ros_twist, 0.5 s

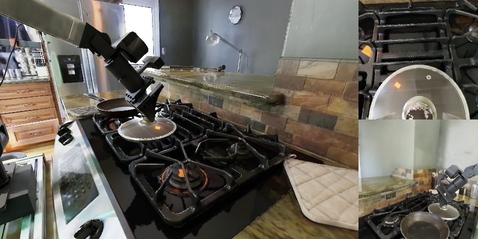R 397 -17 107, 63 -2 -77, -4 -100 0, 74. Camera 167 -536 307, 53 77 -36, 82 -57 1

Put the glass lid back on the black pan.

twist: {linear: {x: -0.001, y: 0.001, z: 0.001}, angular: {x: 0.00, y: 0.00, z: 0.00}}
gripper: {position: 0.074}
